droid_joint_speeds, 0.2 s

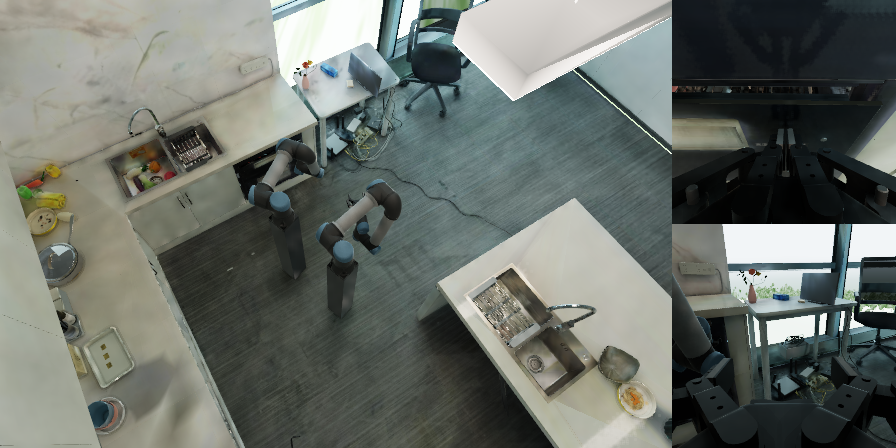R joints -189 -10 123 -280 -34 -11, 467 20 82, 66 74 -12, 74 -67 0, 85. L joints -161 3 69 -199 -51 -40, 602 761 -195, 24 74 -63, 95 -30 0, 1. Camera -773 -823 2602, 35 28 -89, 65 -76 1

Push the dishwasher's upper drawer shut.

[0.00, 0.00, 0.00, 0.00, 0.00, 0.00, 0.00, 0.00, 0.00, 0.00, 0.00, 0.00, 0.01, 1.00]
